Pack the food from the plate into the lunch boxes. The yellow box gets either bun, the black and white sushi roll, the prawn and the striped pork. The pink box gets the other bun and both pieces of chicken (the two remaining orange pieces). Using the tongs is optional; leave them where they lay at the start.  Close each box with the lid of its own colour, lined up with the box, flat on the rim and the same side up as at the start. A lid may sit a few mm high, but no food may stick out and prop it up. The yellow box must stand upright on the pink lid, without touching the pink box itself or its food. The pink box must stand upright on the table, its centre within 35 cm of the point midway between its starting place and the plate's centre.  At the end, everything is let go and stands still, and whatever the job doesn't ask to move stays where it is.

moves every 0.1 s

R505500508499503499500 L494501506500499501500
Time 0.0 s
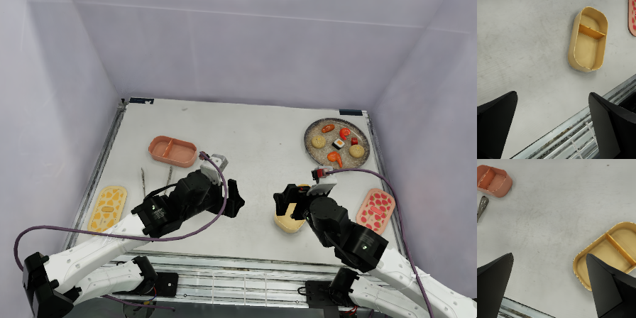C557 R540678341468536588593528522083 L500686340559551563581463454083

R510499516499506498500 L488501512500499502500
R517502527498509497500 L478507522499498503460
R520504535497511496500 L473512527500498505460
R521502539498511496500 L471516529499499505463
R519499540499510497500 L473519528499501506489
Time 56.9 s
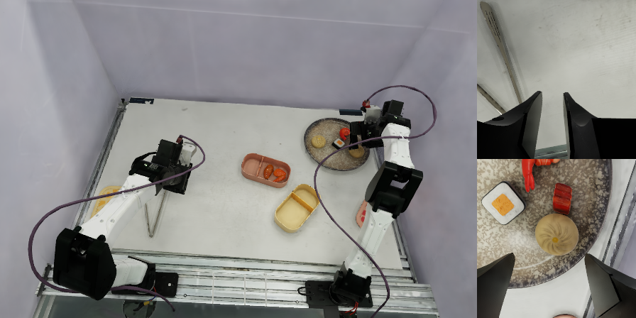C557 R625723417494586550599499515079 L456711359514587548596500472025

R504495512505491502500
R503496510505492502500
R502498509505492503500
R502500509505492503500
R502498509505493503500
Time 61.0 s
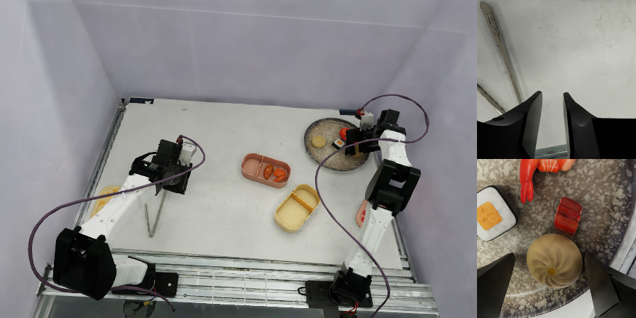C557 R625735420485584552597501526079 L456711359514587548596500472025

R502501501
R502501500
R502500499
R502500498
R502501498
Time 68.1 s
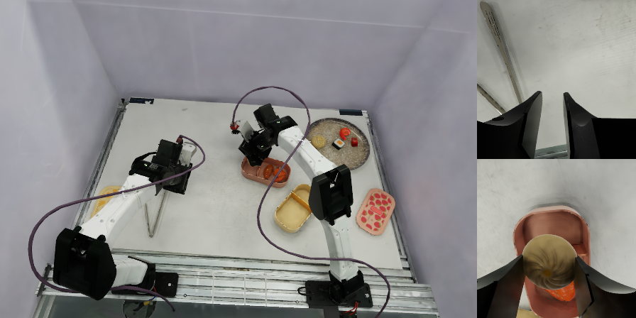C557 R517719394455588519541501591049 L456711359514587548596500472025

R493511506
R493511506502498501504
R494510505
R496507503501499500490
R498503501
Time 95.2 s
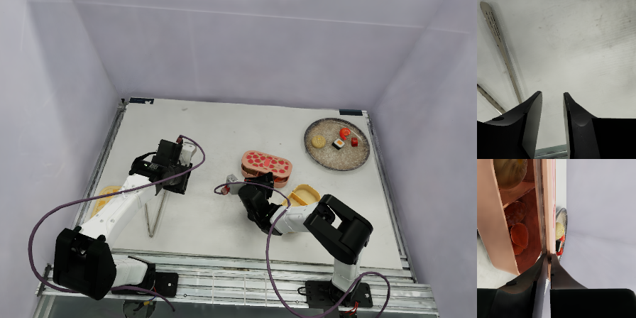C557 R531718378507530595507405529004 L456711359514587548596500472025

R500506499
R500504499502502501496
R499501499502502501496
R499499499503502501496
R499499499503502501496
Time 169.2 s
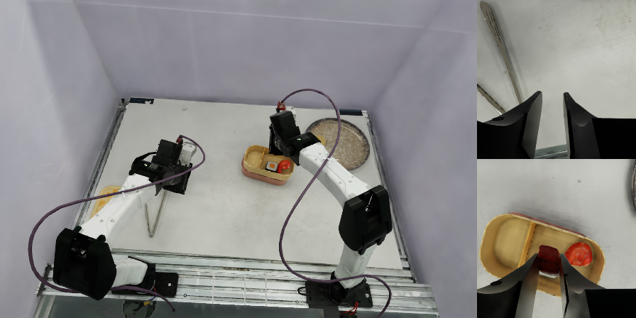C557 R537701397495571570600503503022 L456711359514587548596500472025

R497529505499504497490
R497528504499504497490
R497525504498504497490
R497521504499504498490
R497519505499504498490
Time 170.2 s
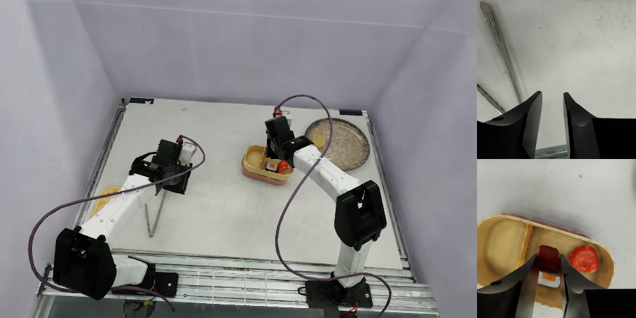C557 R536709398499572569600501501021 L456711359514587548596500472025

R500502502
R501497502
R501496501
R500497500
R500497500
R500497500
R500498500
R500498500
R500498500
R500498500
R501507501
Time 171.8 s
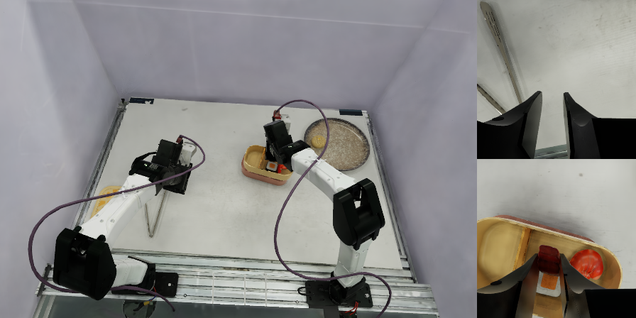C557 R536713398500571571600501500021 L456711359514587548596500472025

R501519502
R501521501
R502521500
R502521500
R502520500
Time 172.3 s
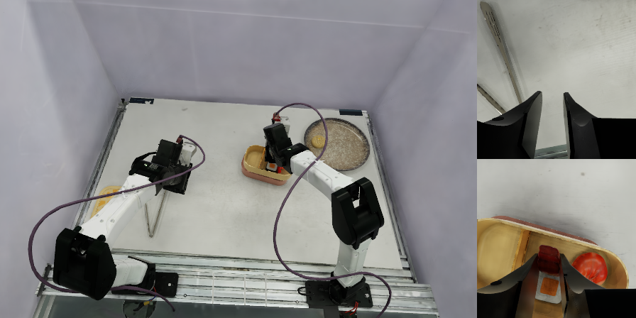C557 R536716399499570571600501500021 L456711359514587548596500472025

R501517500
R501515500
R502514499
R502513499497500499490
R502514499497500499490
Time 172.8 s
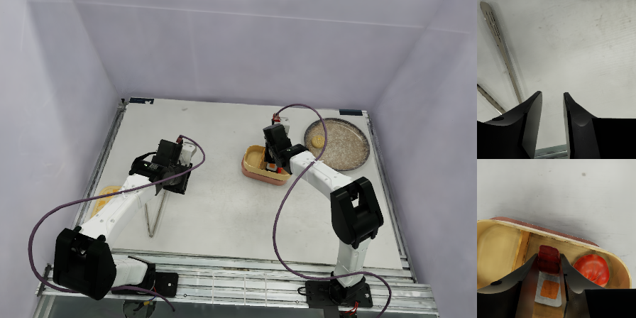C557 R536717399499570571600502500021 L456711359514587548596500472025

R502513498497500499490
R502512498497500499490
R502509498
R502507498
R502503498
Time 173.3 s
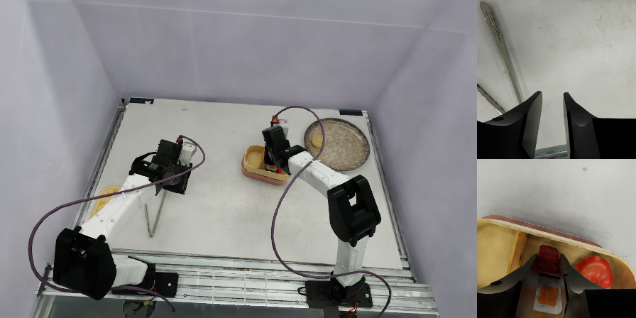C557 R536720399500571570600500500021 L456711359514587548596500472025

hold
hold
R500498499
R500497499
R500497499
R500497500
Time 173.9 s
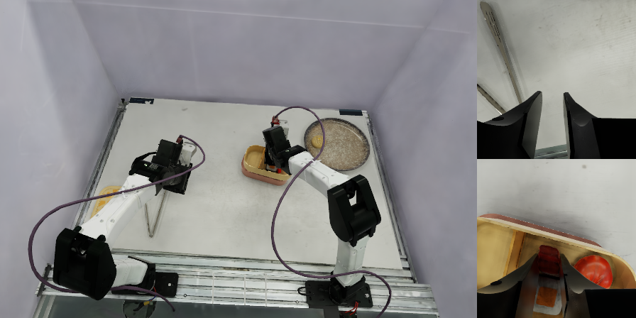C557 R537721399500572569600500500021 L456711359514587548596500472025

R500497500
R500497501
R499496501
R499496501
R499496501501500500514
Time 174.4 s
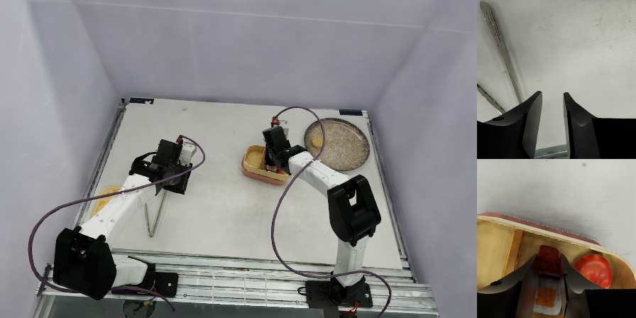C557 R537721398500573569600500500022 L456711359514587548596500472025

R499496501501500501511
R499496502501500501509
R499496502
R499496502
R499496502
R500486502
R500475502
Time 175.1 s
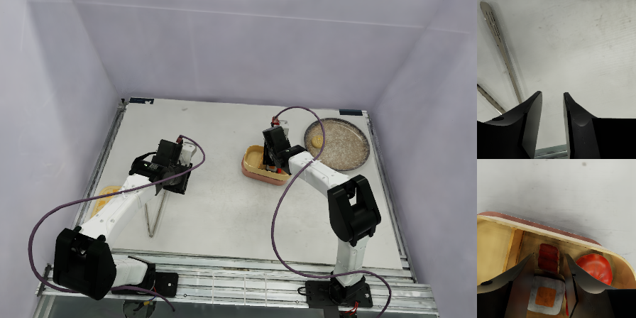C557 R537721398500573568600500500032 L456711359514587548596500472025

R500461502
R499450501
R507449503502495500500
R516454505501489500500
R528470510500484499540
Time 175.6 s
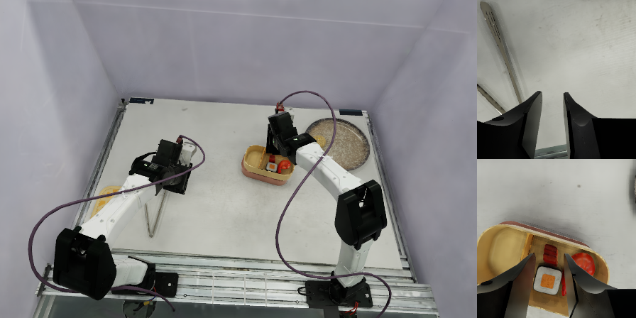C557 R539705401496571571600503503037 L456711359514587548596500472025

R535481515499480498540
R535491518499476497537
R531494520500474498510
R527498521501473499506
R525505522501473499500
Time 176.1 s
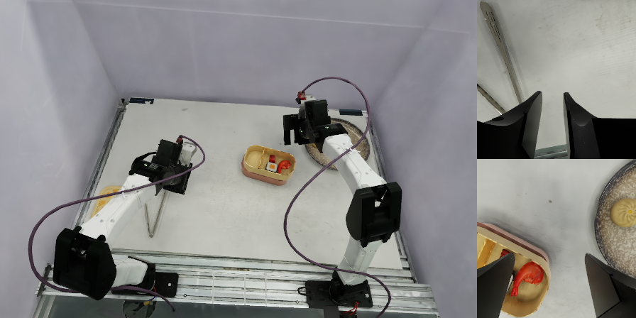C557 R557699409483570569598502522080 L456711359514587548596500472025

R524515523500474498500
R524524523498474498500
R524528522498475498500
R524528522498476499500
R523528521499477499500
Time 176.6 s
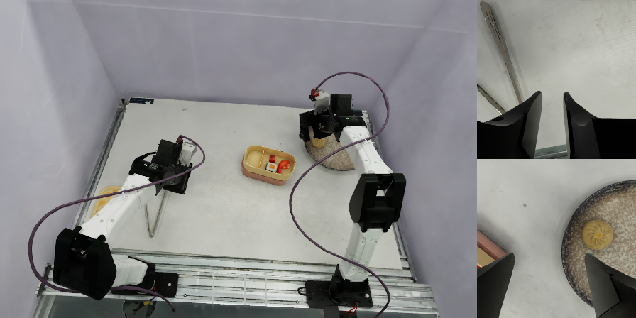C557 R571704418469570564591501542080 L456711359514587548596500472025

R522529521499478499500
R521532519498479499500
R519534517498480500500
R511529510497483500500
R507528506497485501500
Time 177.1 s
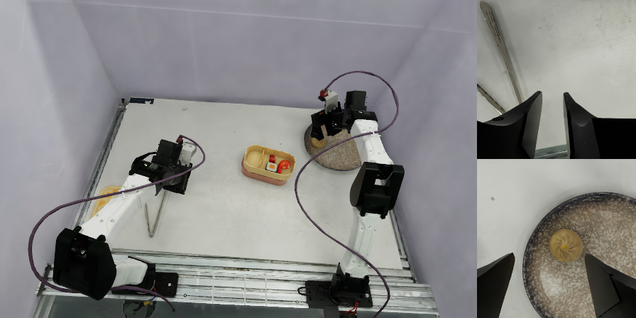C557 R583711427461571558582499557080 L456711359514587548596500472025

R504526504497487501500
R503525505498488501500
R505526505498489501500
R502523501497491501500
R500522500497492502500
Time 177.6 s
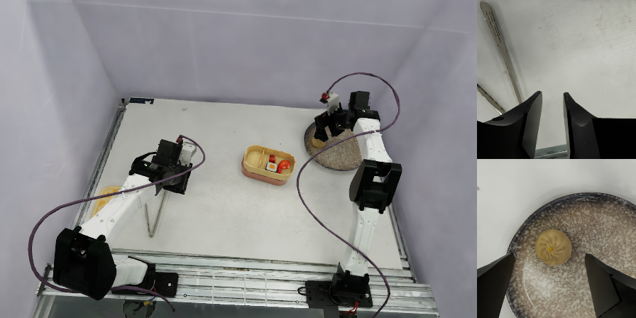C557 R587716429457572555577498563080 L456711359514587548596500472025

R497520499497493502500
R496520500498493502500
R498521501498493502500
R499522501497493502500
R499522501497494502500
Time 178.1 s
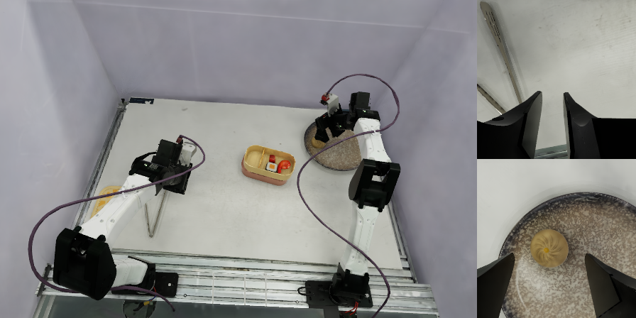C557 R588718431455572553575497567080 L456711359514587548596500472025

R498520499497494502500
R495518496497495502500
R494515497497496503500
R494513498498496503500
R494513498498496503500
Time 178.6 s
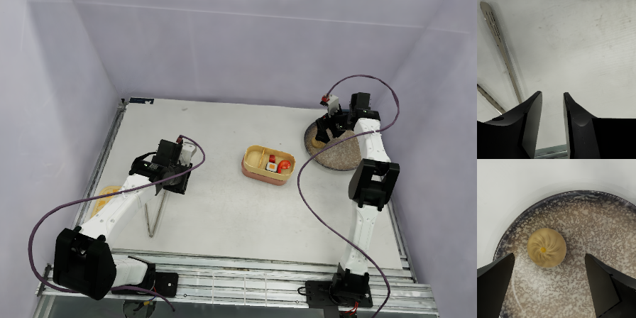C557 R588720431454572552574498568080 L456711359514587548596500472025

R494514498498496503500
R495513498498497502500
R497509498498498501500
R498504499
hold
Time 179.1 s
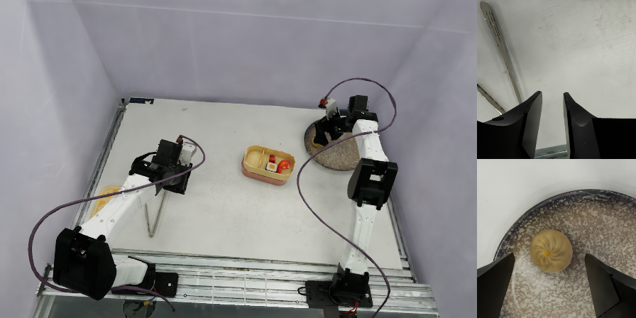C557 R587724430451572549572501570080 L456711359514587548596500472025

R499497500
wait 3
R498508500
R496515500
R495520500
R495520499
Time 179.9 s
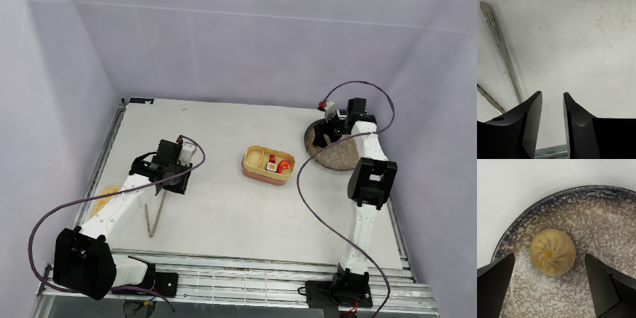C557 R587728429451573548571502570080 L456711359514587548596500472025

R497515502
R497511504
R497508504
R497508503
R497509502
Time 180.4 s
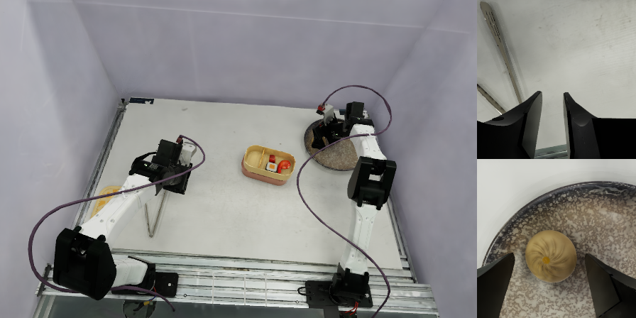C557 R587732429451572549571501570080 L456711359514587548596500472025

R497509501
R497509501
R497509500
R497508500
R497504501
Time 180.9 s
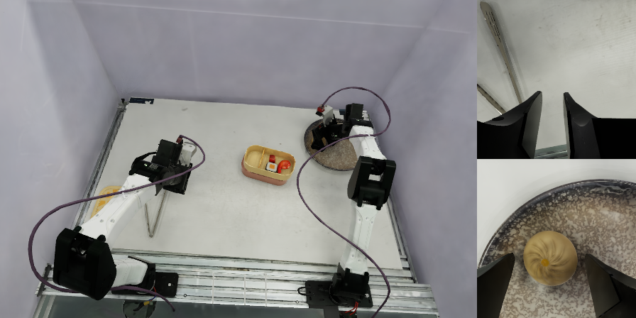C557 R587733430451572549571501570080 L456711359514587548596500472025

R497504500
R497504500
R497504500
R497503500
R497502500
R498500500
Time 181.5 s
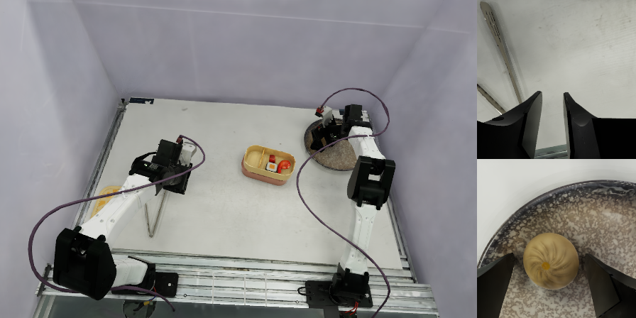C557 R587734430451572549571500570080 L456711359514587548596500472025

hold
hold
hold
hold
R501499499500500500462
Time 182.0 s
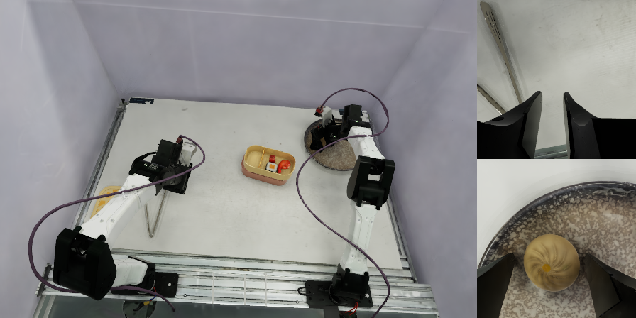C557 R586735430451572549572501570075 L456711359514587548596500472025

R500499499500500500462
R500498500500500500473
R500498500500500500494
R500498500500499500494
R500498500500500500494
R500489499500500500504
R501481499
R501466499
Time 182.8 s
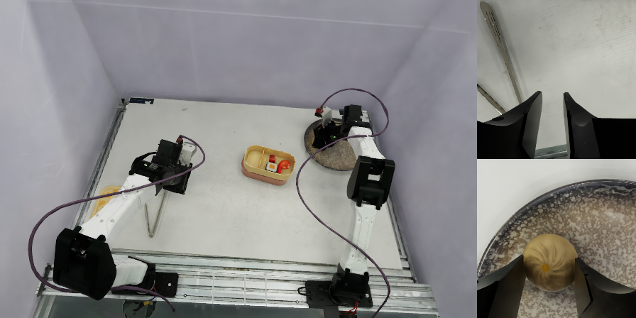C557 R586735429451573549572502570048 L456711359514587548596500472025

R502452500
R493445498503497500500
R485447492504493500500
R474458481502490500500
R465461478503488500500
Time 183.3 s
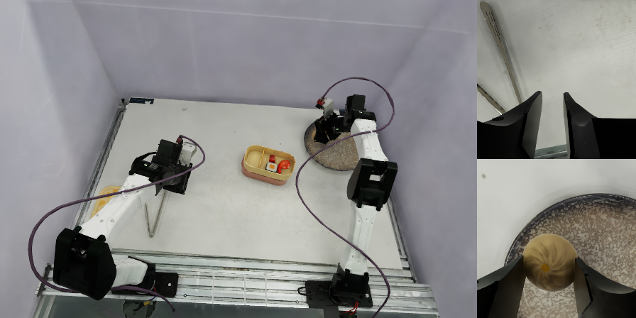C557 R583721427450573547569501572048 L456711359514587548596500472025

R460463477505487501500
R459466476505487501500
R460469478505487501500
R461471481505487502500
R460473480504488502500
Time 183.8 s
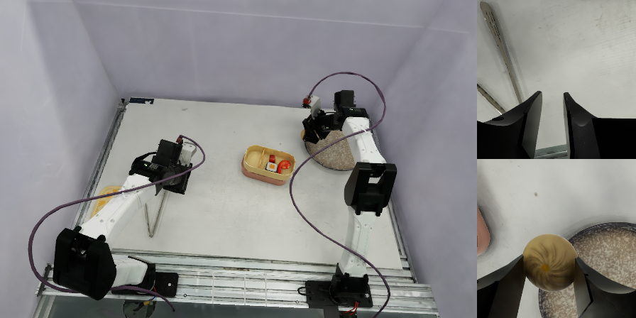C557 R568711420445572543559497581048 L456711359514587548596500472025

R460475478502488502500
R459475477502489502500
R459474477502489501500
R459476476501489501500
R459477477500490500500
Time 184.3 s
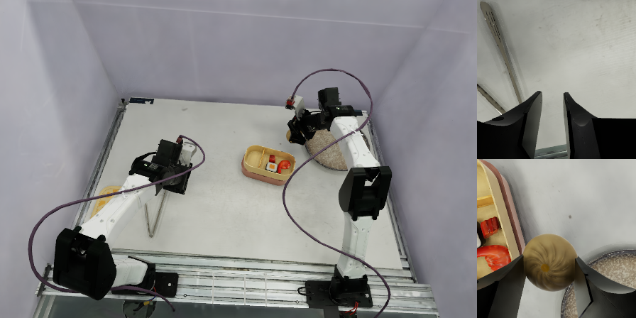C557 R551704412440572536549497587048 L456711359514587548596500472025

R460479477500491500500
R461478479500493499500
R462475482501494498500
R462473483501495498500
R461476484501496498500
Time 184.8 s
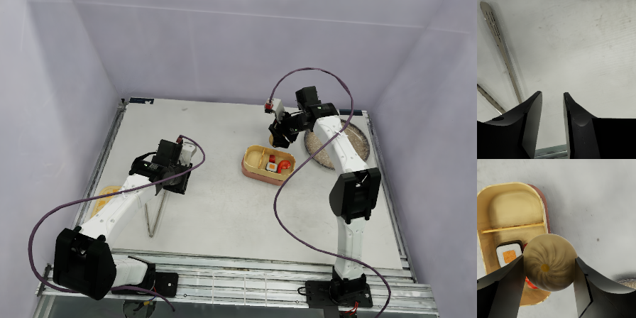C557 R534700404438574527538498592048 L456711359514587548596500472025

R462485483499497497500
R463497483497497496500
R466505486497498496500
R477511493496499496500
R485523498495500496500
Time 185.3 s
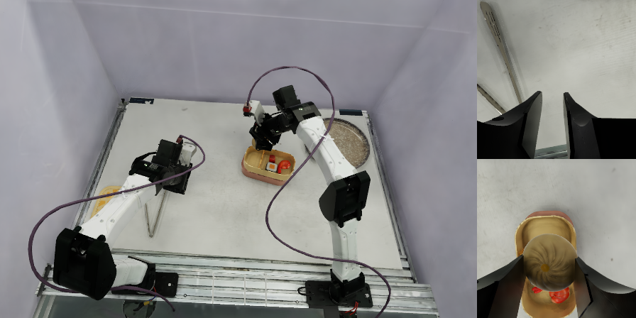C557 R519696397439576522532498595048 L456711359514587548596500472025

R492528502496501496500
R494528502496501496500
R493526502497500497500
R491524503
R493524504
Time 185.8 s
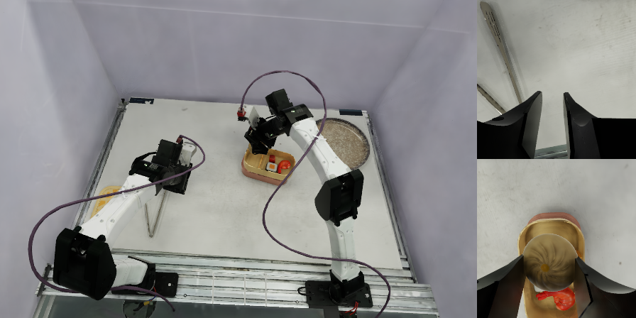C557 R517701395442579520531499595048 L456711359514587548596500472025

R496525505
R498524507
R498521507
R497518508
R497514507
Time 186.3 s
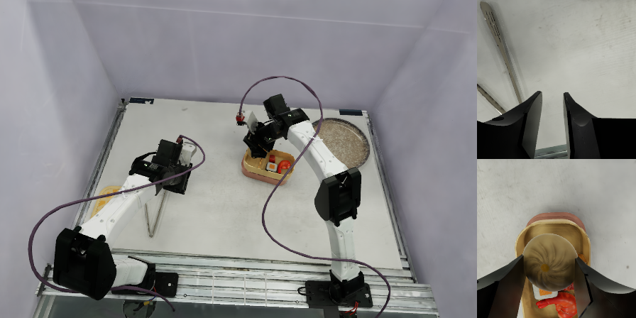C557 R517707395443580518531501595048 L456711359514587548596500472025

R498510507
R498508507
R498508506
R498508505
R498508505
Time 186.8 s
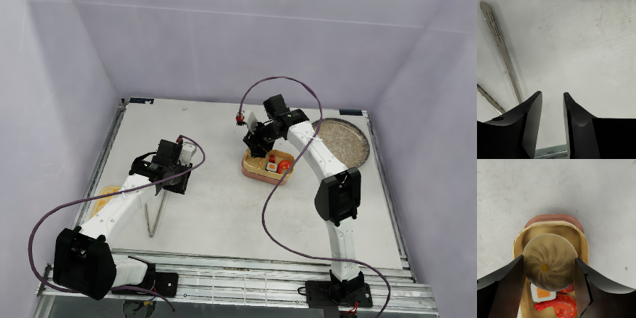C557 R517707396442579519532500595048 L456711359514587548596500472025

R499508504
R499509503
R500508502
R501507501
R501503500
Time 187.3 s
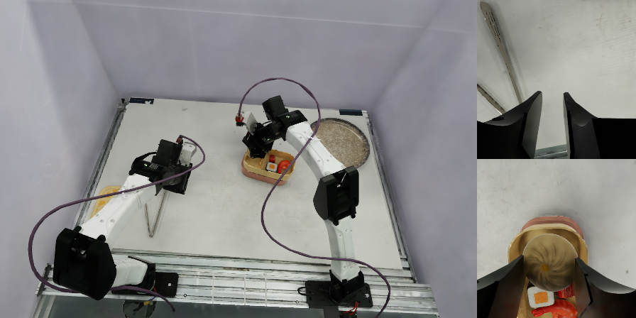C557 R516710397442579519532500595048 L456711359514587548596500472025

hold
R501498500
R501497500
R500498500
R501498500
R501498500
R501498500
R500498500
R500498500
R499501499
R498504498
R498512498
R497515499
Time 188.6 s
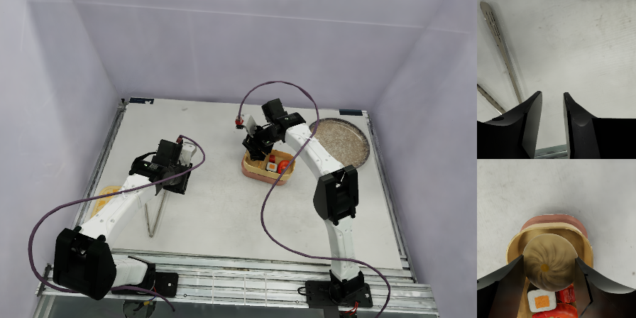C557 R517714396443581517532502595048 L456711359514587548596500472025

R496513501
R495505503503500501500
R495501504504499501500
R496501502
R497503501
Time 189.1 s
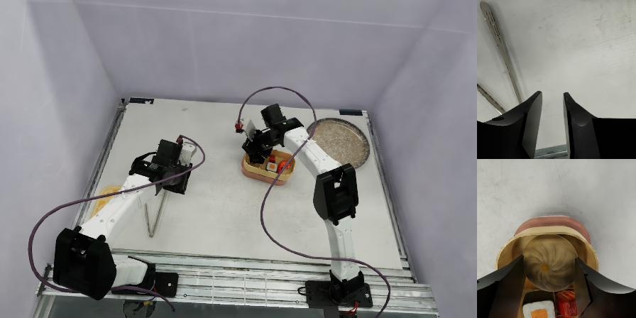C557 R516719396443580518532502595048 L456711359514587548596500472025

R497504500
R497503500
R497503500
R497502500
R497500500
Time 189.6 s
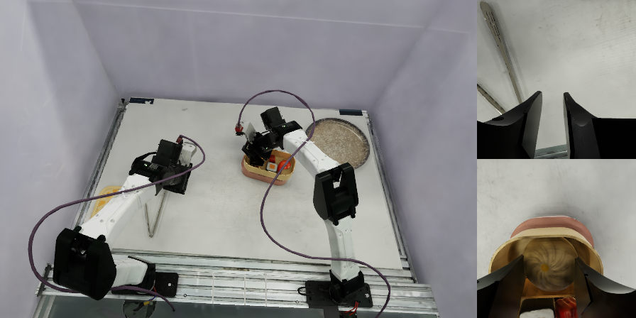C557 R517722396443580518532502595048 L456711359514587548596500472025

R496497500
R497496499
R497496499
R497496499
R497496499
R497496499
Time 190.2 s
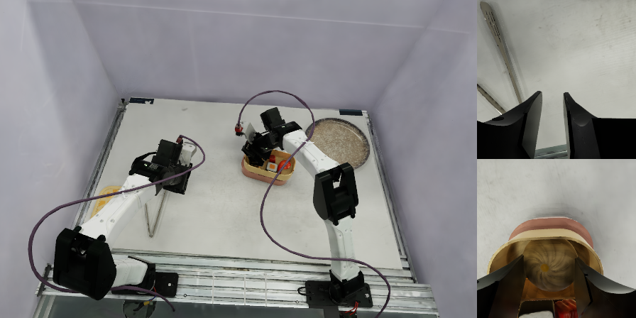C557 R516723397443580518532501595048 L456711359514587548596500472025

R497496499
R498496499
R498496500
R499496500
R499495501
R499495501
